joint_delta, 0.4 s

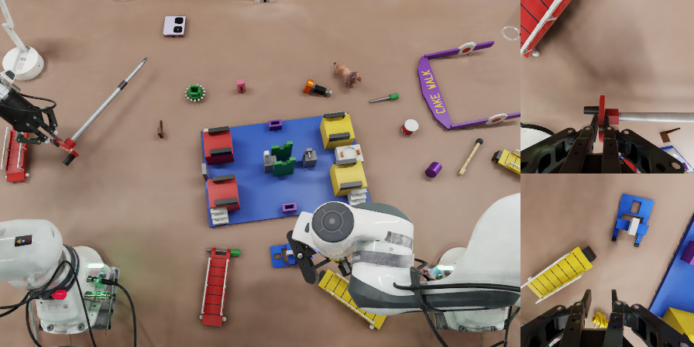R joints 29 -9 56 -153 7 137 -34, 44 -171 99, 0 -20 -98, 92 38 -8, 32. L joints 8 7 13 -139 -20 120 -24, 357 612 98, -29 -42 -86, 86 -50 -4, 8. Camera -94 15 1027, 35 1 -94, 1 -100 -1

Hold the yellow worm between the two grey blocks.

R617344380369605476259505 L489469491463584494574492
